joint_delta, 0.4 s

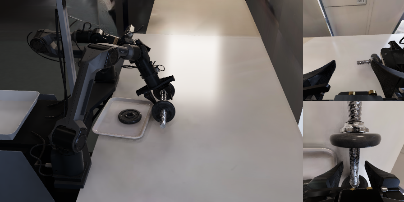R joints 69 129 -99 -29 57 -11, 266 113 49, 45 -3 -89, 89 5 45, 62. L joints 1 5 2 -5 20 4, 180 300 159, 93 3 -36, 2 -100 -4, 100. Camera 327 -1155 841, -7 84 -53, 100 8 0

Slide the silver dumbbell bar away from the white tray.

R490511505498477511460
